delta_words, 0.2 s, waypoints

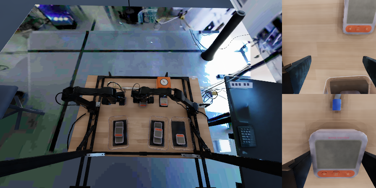R 29 985 347, 1 100 -1, 100 -1 -2, 70. L -223 911 306, -3 100 0, 100 3 -3, 79. Camera 1013, 1 91 41, 100 -1 0

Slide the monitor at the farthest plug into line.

R right 1 tipaway 0 open 10 L tipaway 0 open 1
